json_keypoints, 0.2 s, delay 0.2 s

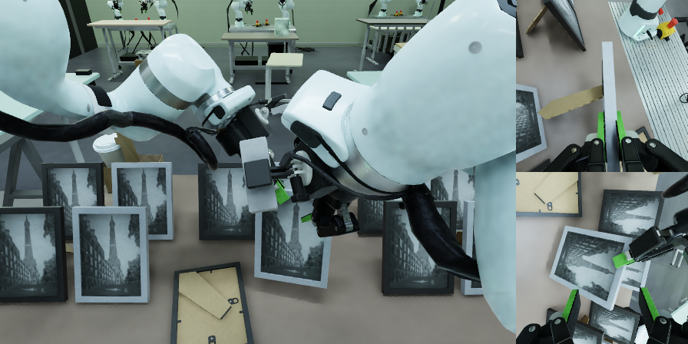R 286 -21 299, 61 22 -76, 73 20 65, 72. L 387 1 220, -39 -59 -71, -92 21 33, 14. Camera -68 47 565, 84 0 -54, 0 -100 0
{"right": {"points": [212.2, -48.3, 389.8, 252.0, -30.7, 268.9, 319.2, -12.2, 328.6]}, "left": {"points": [433.6, 71.5, 304.8, 370.9, 4.5, 225.6, 402.6, -2.8, 214.2]}}

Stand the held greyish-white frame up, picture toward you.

{"right": {"points": [231.3, -7.0, 347.5, 252.6, 12.5, 222.3, 331.1, 16.9, 270.2]}, "left": {"points": [442.5, 52.6, 260.8, 387.4, -21.8, 183.7, 405.2, -21.8, 173.7]}}
